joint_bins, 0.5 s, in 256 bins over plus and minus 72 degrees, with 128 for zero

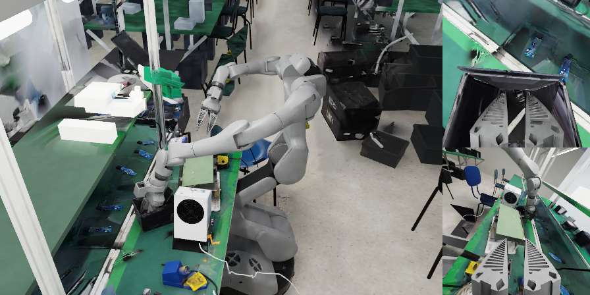R joints -111 -68 22 -132 30 -18 50, 427 -112 230, 36 74 -56, 92 -18 35, 47. L joints 5 30 105 -47 -144 29 42, 719 288 24, 38 10 -92, 43 -90 8, 49. Camera 502 1573 1275, -8 -82 -56, -100 10 0

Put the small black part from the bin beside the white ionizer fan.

128 128 128 128 128 128 128 101 128 127 128 127 128 126 131 67
